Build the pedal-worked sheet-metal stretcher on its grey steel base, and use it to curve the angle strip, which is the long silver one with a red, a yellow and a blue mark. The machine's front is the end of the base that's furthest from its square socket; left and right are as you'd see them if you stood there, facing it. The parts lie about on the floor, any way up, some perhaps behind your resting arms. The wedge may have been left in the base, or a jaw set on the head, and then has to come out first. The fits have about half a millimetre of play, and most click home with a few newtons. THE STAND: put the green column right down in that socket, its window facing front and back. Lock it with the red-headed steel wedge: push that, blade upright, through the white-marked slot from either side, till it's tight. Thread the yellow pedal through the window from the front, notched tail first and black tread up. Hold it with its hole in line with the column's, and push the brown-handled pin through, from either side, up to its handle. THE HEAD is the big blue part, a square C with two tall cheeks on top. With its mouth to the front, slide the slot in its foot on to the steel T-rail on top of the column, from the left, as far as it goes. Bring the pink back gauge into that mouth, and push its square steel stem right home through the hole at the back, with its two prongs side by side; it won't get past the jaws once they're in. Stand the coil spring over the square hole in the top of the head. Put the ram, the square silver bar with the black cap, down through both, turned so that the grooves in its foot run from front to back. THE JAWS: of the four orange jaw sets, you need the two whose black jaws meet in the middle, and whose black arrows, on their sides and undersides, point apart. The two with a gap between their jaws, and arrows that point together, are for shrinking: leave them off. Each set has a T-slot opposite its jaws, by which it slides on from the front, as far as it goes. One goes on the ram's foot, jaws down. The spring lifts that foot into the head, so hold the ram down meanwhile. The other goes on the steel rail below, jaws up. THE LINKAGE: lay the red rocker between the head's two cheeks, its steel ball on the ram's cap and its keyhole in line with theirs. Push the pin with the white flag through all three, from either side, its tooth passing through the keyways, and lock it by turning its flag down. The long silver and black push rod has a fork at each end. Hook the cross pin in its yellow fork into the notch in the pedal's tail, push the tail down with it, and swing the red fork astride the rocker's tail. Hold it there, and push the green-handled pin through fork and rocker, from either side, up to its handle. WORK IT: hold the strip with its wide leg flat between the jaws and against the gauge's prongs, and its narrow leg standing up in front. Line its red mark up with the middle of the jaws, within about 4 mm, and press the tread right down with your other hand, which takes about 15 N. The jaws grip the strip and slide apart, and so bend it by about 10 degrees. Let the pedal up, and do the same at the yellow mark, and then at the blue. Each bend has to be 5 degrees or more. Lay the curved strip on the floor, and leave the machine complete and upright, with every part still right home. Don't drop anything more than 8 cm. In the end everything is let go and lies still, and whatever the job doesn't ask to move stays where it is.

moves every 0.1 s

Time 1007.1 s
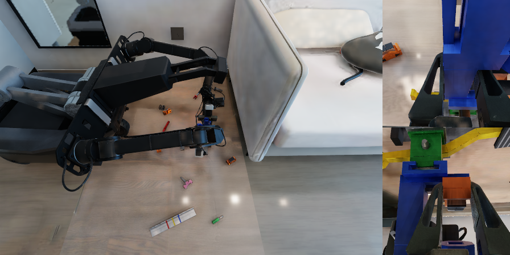C552 R511720405500583555400496506026 L523711406495524403400498505027

R498501495 L503511507505499500490
R497501495 L503511508504499500490
R498500495 L503511508504499499490
R498500495 L503511508504499499490
R498501495 L503511508504499500490
R493501496498499502490 L503511508504499500490
R489502496498498503490 L503511508504499500490
R484503496498497504490 L503511508504498500490
R478504496498496505490 L503511508504498500490
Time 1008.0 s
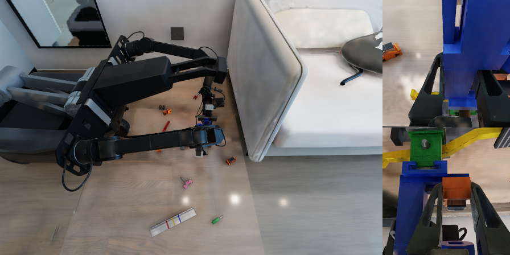C552 R510720405500583556400496506026 L523711406495524403400498505027

R477503496498497503490 L503511508504499499490
R480501495498499501490 L503511508504499499490
R486500495498500499490 L503511508504499500490
R490499495498500499490 L503511508504499500490
R495499498 L503511508504499500490
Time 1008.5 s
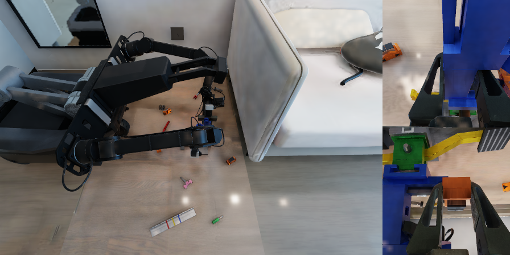C552 R505720404501584554400496507026 L523711406495524403400498505027

R497499500 L503511508504499500490
R498499501 L502511508504499500490
R498499501 L503511508504499500490
R498499501 L503511508504499499490
R498499501 L503511508504499499490
R498499501 L503511508504499500490
R499500501 L503511508504498500490
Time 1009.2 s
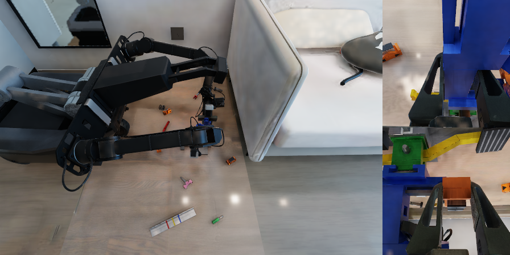C552 R505720403501584554400497506026 L523711406494524403400498505027

R499500501 L503511508504499500490
L502511508504499500490
L503511508504499500490
L503511508504499500490
L503511508504499500490
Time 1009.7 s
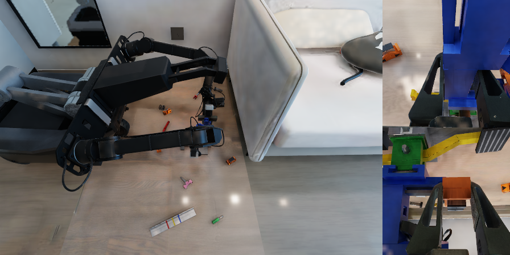C552 R504720403501584554400497506026 L523711406494524403400498505027

L503511508504499500490
R495499503 L502509507504499500490
R490497505501501500490 L502507505503499500490
R483498498 L502505504
R480498491502502500490 L502503503502499501490
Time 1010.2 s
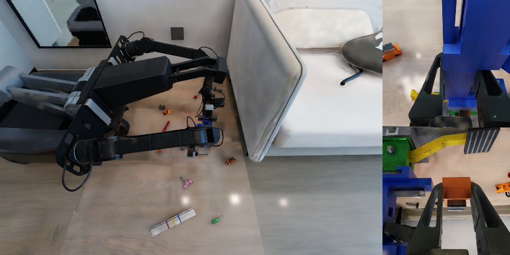C552 R499720403500584554400496506026 L523711406494524403400498505027

R491503466501504500490 L501501502
R501509443500506500490 L500500500501500502490
R523517435498509498490 L501500500501500502516
R534521440499510498490 L501500501501499501516
R541521441499510498490 L501499506500499501514
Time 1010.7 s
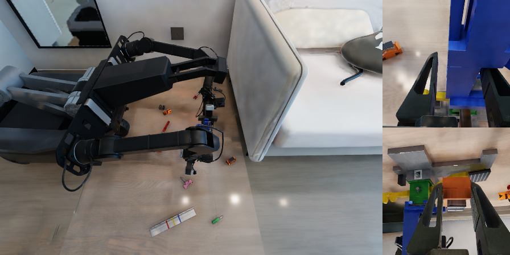C552 R502727380504583556401495516026 L523711406495525403400497504040

R544519438499510497490 L500497511
R537518446499508497490 L500496522
R529518454499506497490 L500494529
R517521474499503499490 L501495526
R509523489 L500496519
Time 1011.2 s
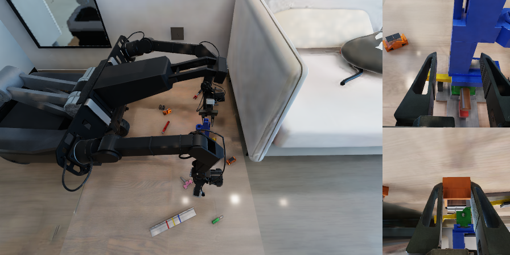C552 R514736359511584553403497525026 L524709415496525403400497504041

R505518498 L498498509
R504512500 L498500504
R505504501 L498500501
R506499501 L498500501
R506498501 L498500501
